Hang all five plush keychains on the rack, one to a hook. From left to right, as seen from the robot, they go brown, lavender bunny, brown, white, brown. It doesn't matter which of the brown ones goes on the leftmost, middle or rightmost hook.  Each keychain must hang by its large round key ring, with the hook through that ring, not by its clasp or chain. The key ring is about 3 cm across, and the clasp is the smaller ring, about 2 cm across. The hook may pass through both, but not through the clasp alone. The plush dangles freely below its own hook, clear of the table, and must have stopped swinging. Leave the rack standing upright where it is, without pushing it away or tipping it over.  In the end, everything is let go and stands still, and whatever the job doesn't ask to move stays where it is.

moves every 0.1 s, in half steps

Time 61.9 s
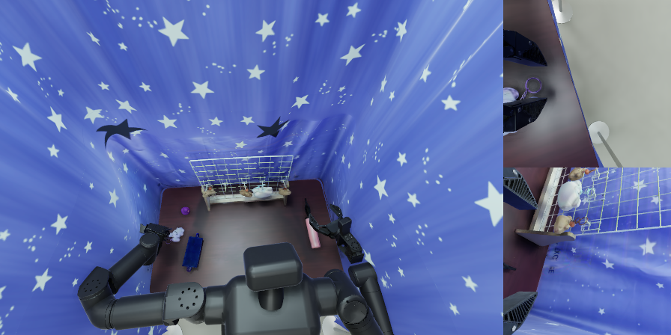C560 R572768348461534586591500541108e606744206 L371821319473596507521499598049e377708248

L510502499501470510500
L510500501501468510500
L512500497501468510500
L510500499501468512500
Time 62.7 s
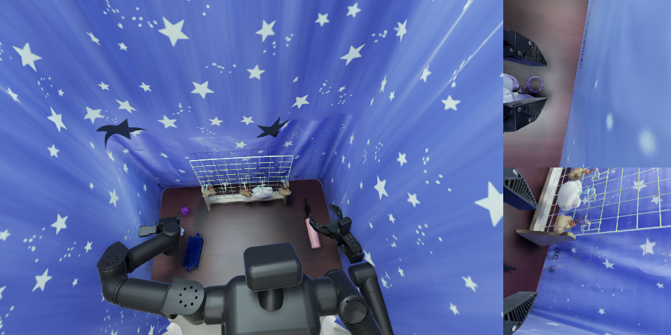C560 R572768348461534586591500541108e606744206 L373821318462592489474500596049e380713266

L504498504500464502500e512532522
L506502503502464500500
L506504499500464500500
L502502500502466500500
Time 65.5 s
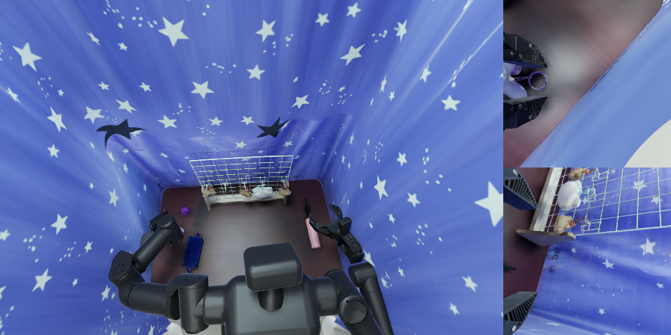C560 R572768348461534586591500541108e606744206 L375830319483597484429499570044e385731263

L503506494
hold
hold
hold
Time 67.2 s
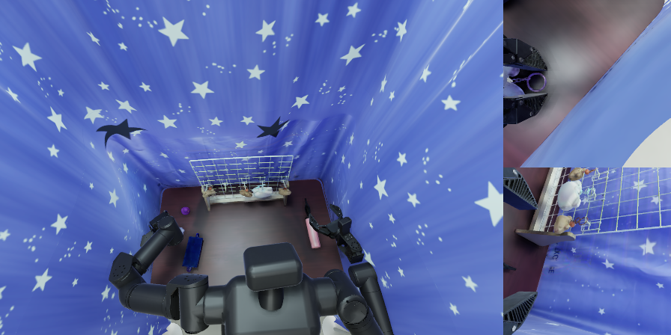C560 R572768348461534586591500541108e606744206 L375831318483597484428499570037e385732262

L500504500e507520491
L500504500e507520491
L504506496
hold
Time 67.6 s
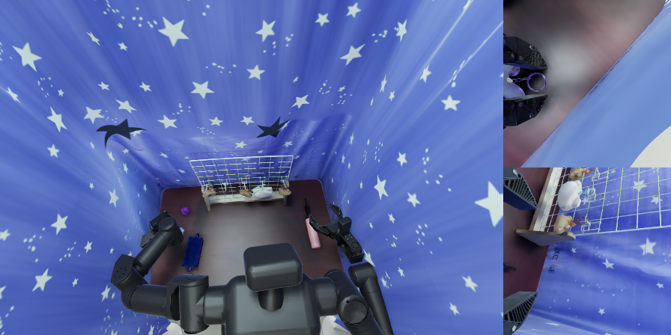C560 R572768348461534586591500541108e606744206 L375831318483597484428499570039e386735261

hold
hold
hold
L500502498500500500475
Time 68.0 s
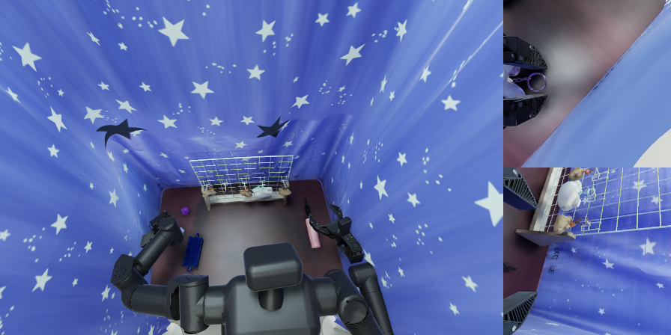C560 R572768348461534586591500541108e606744206 L375831318483597484428499570037e386735261

L500502498500500500475
L500500500500500500480
L500500496500500500487
L500498498500500500487
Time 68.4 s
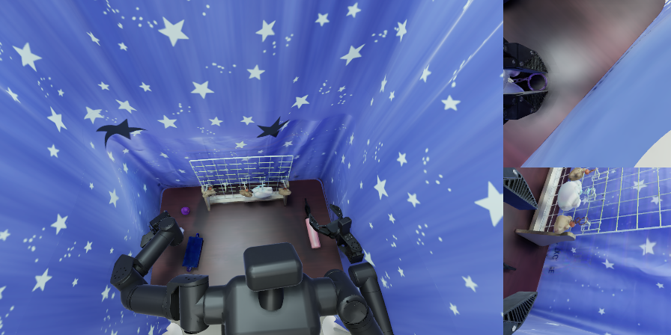C560 R572768348461534586591500541108e606744206 L375831318483597484428499570029e386734261

L502496498500500500487
hold
hold
hold
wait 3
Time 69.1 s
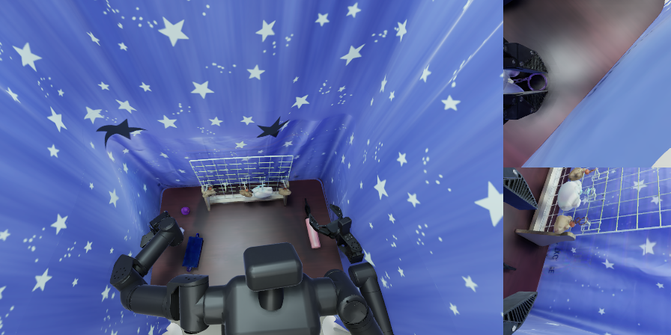C560 R572768348461534586591500541108e606744206 L376831318483597484428499570029e385734260

L502486502500502500490
L504474504500504500490
L503456506500512500490
L505444507500520500490e484472482
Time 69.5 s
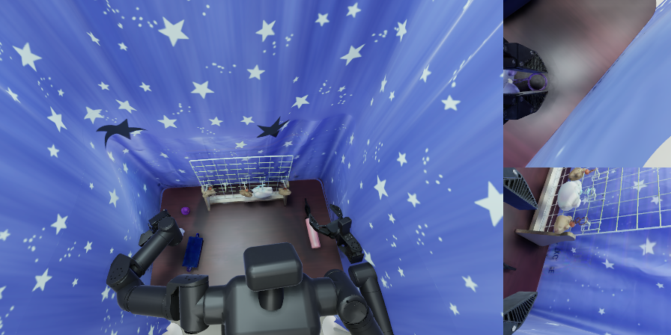C560 R572768348461534586591500541108e606744206 L376824318483597485432500573029e384730259

L505438509502530502490e481464476
L507442505500536500490
L506444503498540502490
L504446502500540504490
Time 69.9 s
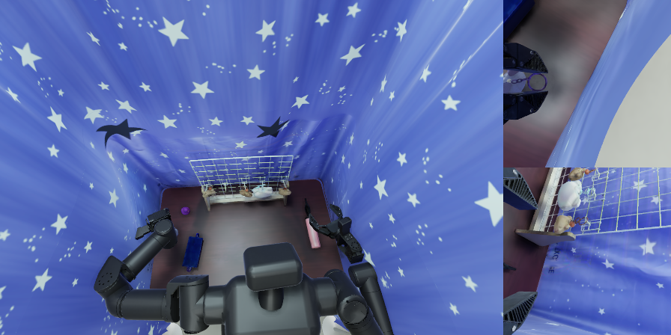C560 R572768348461534586591500541108e606744206 L377812320478597490453499588028e380721255

L504450500497538506490
L502452500495538507490
L502452502497538512490
L502452500496536514490
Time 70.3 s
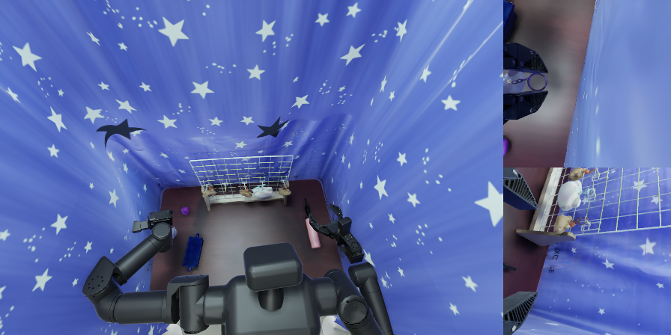C560 R572768348461534586591500541108e606744206 L377803321471595494475499597028e377712252

L506456501496536514490
L504456502498536514490
L510456503498536514490
L512456503500536514490
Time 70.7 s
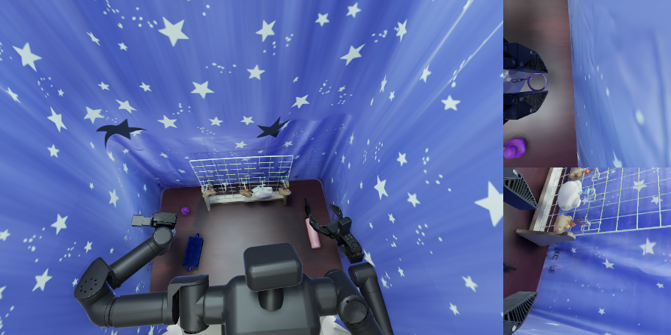C560 R572768348461534586591500541108e606744206 L378792322459591503504498600028e376703249

L522462505500536514490
L527466507500536514490
L537476508501536512490
L537478512502536514490
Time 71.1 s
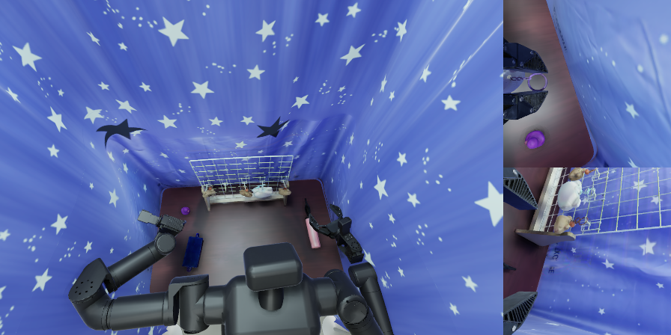C560 R572768348461534586591500541108e606744206 L383785324453587514526498597028e376698248

L541482513504536515490
L543488511505536513490e501484506
L545492509505536513490e501484506
L545492513505536513490
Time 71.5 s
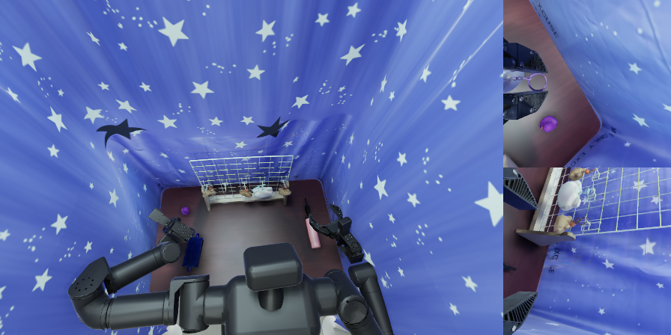C560 R572768348461534586591500541108e606744206 L392781328450580533553499585028e376695248

L547496512505536511490
L545494515507536511490
L545498511507534511490
L545500511509534509490
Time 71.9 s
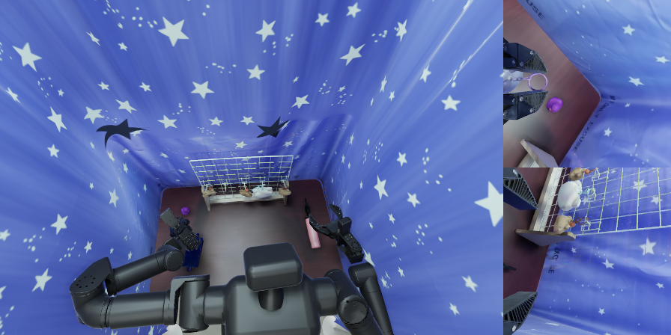C560 R572768348461534586591500541108e606744206 L401779332454573550573499569028e377695249

L547502512509536509490
L545502509509536509490
L545502509509534507490
L543502509509534507490
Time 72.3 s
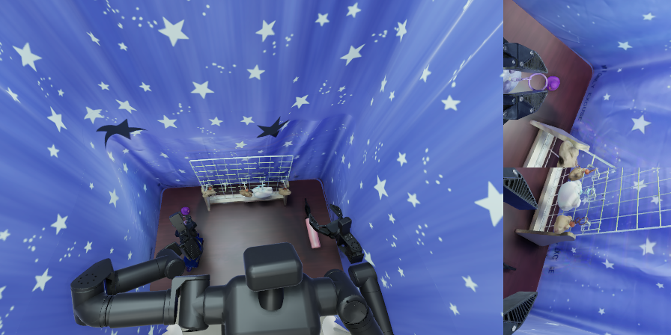C560 R572768348461534586591500541108e606744206 L411778336465565567588498548028e377693249

L545502511511534507490
L543504511511534507490
L541506511511534505490e501488508
L539504513511534505490e501488508
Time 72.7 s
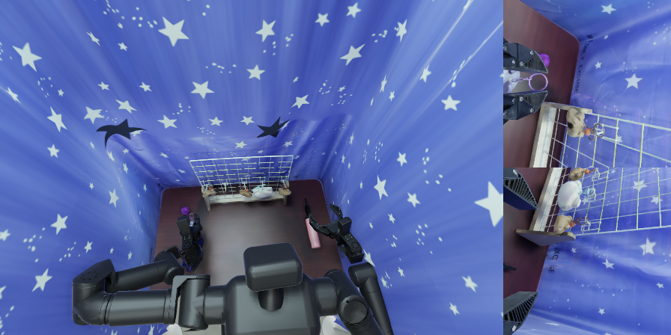C560 R572768348461534586591500541108e606744206 L421777340481557580597499524028e377693249

L543502515512534503490
L546502518514534504490
L552502520518526504490
L560502523520520502490
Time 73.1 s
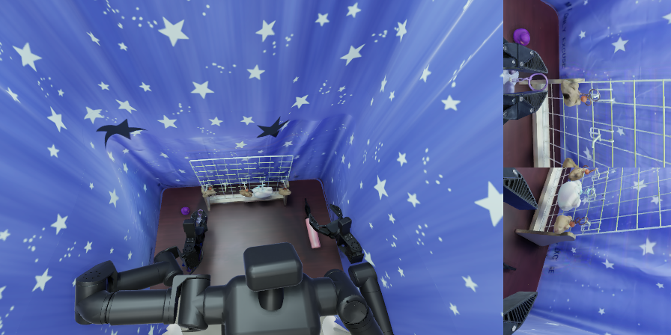C560 R572768348461534586591500541108e606744206 L432776344499546589600500502028e377697249

L550498520516514498490
L548496524518506498490
L557494529522502501490
L565494532522500499490
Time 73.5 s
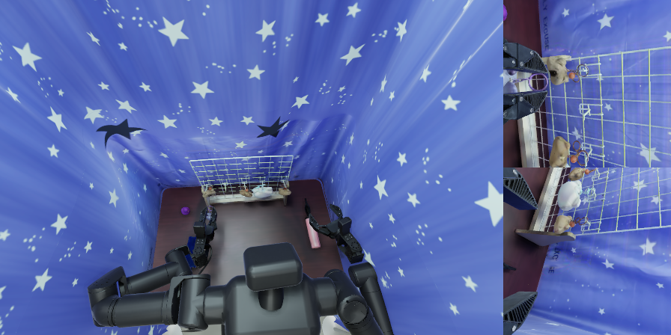C560 R572768348461534586591500541108e606744206 L444774349504533594600500496028e378717246

L560486535522498499490
L560482537523498497490
L557484533523500497490
L536494520512500499490
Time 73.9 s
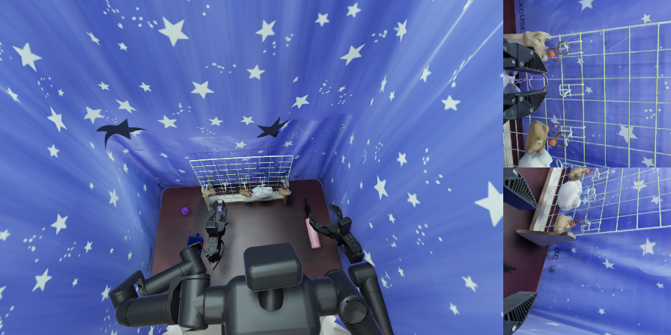C560 R572768348461534586591500541108e606744206 L455770355503517598600499497028e386737245

L526494517508500501490
L526484521510500501490e526542499
L526486521508500499490e528542499
L518490518506498499490
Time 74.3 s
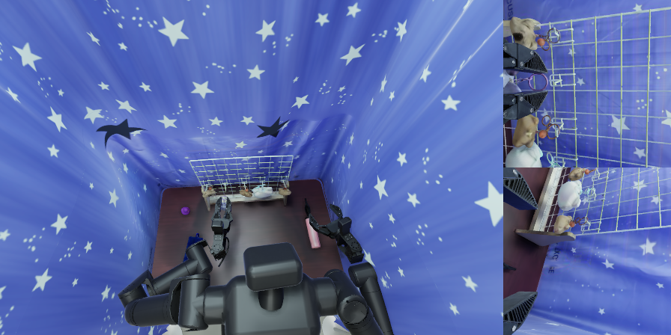C560 R572768348461534586591500541108e606744206 L461768359503511599600500497028e390745245

L512492514506500501490
L510484517506500501490
L510478519504500500490
L509484513
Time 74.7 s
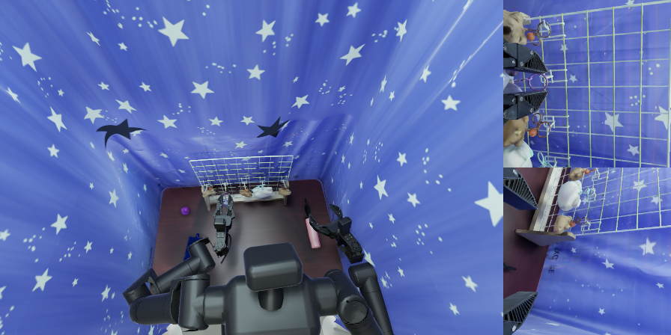C560 R572768348461534586591500541108e606744206 L463764362503508600600500497028e392748247

L503492506
hold
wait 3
L497506512
L493510521
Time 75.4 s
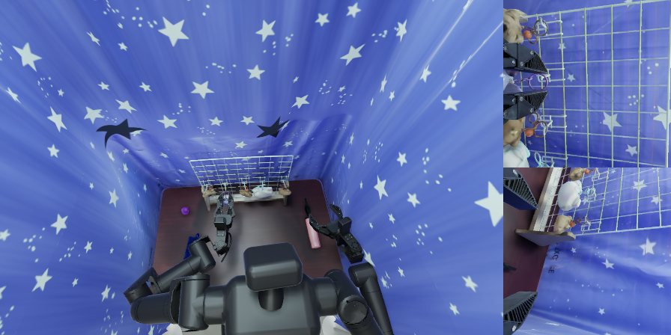C560 R572768348461534586591500541108e606744206 L463764364504508600600500496028e393748248

L491512527
L493510523
L496506518
L497506512
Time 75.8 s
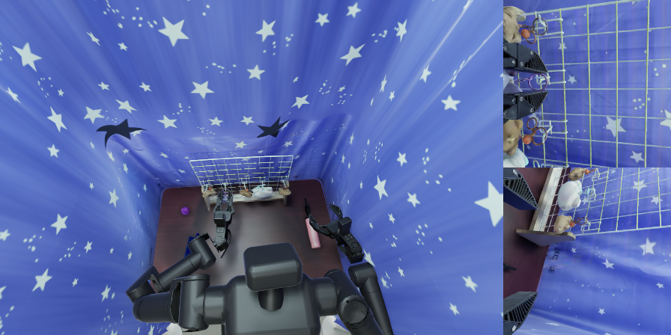C560 R572768348461534586591500541108e606744206 L462766368503508600600500497028e394750249

L497508512
L497510510
L497510510
L497510510
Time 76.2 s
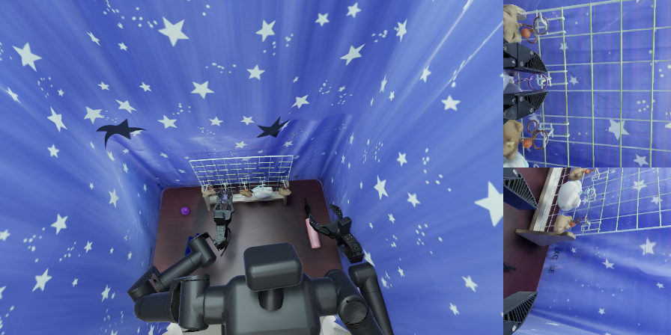C560 R572768348461534586591500541108e606744206 L461768369503508600600500497028e395751250

L499508508
L500502504
hold
hold
hold
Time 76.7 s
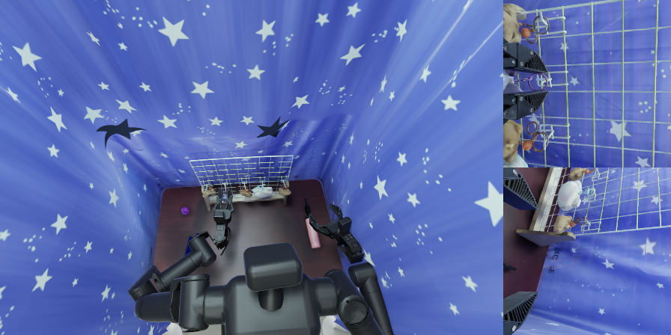C560 R572768348461534586591500541108e606744206 L461769370503508600600500497028e395751250

L500502500500500500522
L500502500500500500522
L500500500500500500518
L500500500500500500507
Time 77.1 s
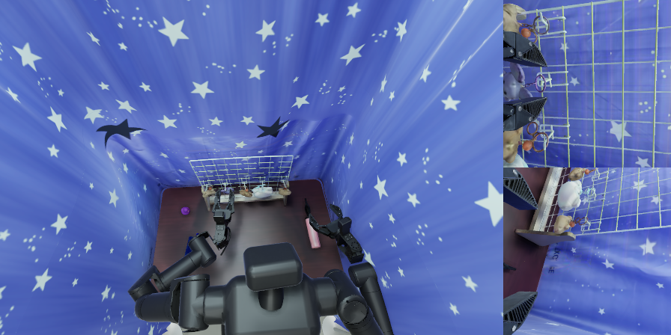C560 R572768348461534586591500541108e606744206 L461769370503508600600500497048e395751250

hold
hold
hold
hold
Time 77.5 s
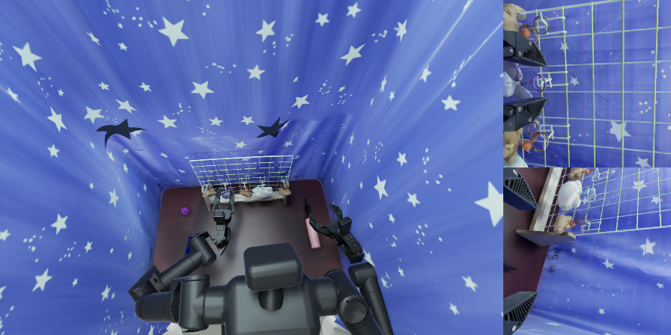C560 R572768348461534586591500541108e606744206 L461769370503508600600500497049e395751250

L500500484
L500500470
L493500453
L488500450
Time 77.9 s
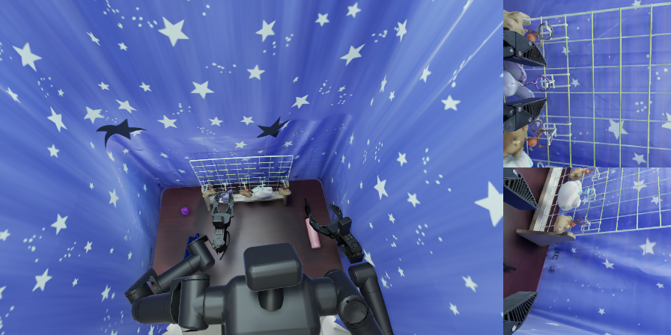C560 R572768348461534586591500541108e606744206 L460768364503507600600500497049e393748247

L487500454
L492500467
L489498477
L486496480
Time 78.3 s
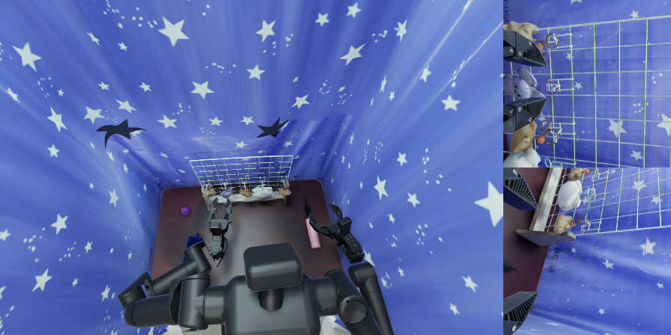C560 R572768348461534586591500541108e606744206 L457768358503508600600500497049e389743244

L486496484
L489496489
L489496491
L489496491
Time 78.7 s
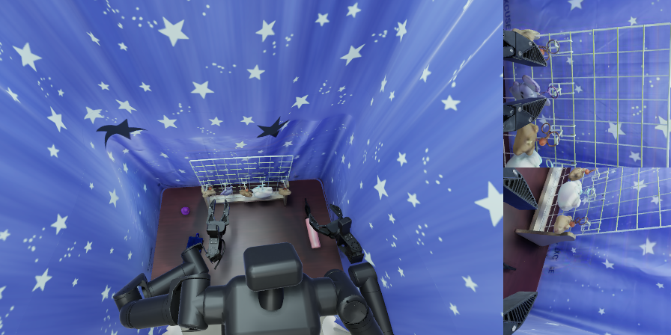C560 R572768348461534586591500541108e606744206 L455767356503508600600500497049e387740243

L489496491
L491498489
L495498493
hold
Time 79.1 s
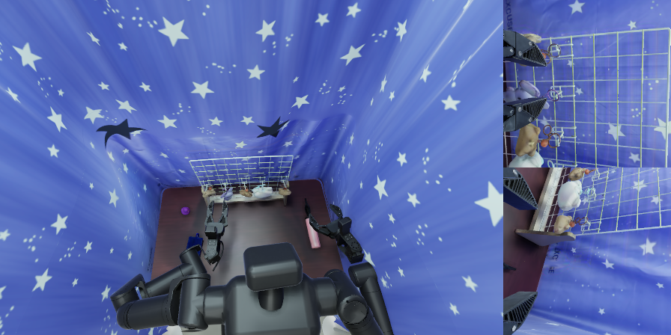C560 R572768348461534586591500541108e606744206 L454767354503508600600500497049e386738242

hold
hold
hold
hold
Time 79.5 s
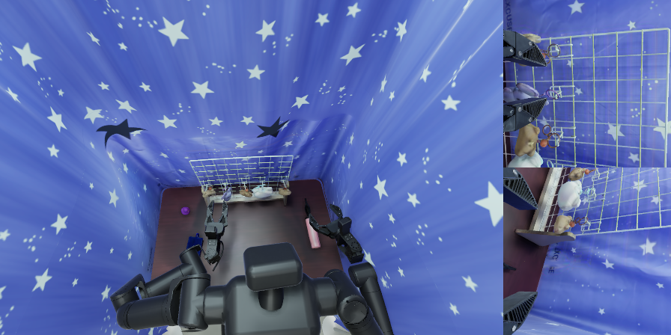C560 R572768348461534586591500541108e606744206 L454767354503508600600500497049e386738242

hold
hold
hold
hold
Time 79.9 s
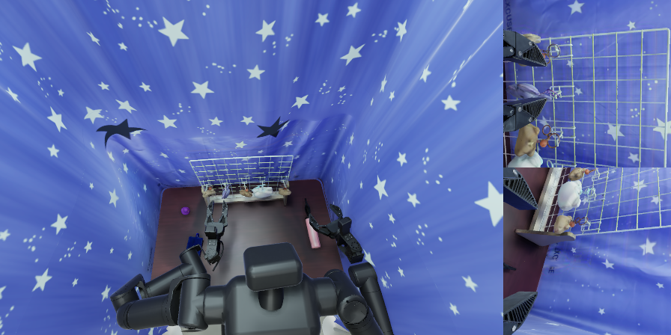C560 R572768348461534586591500541108e606744206 L454767354503508600600500497049e386738242

hold
hold
hold
hold
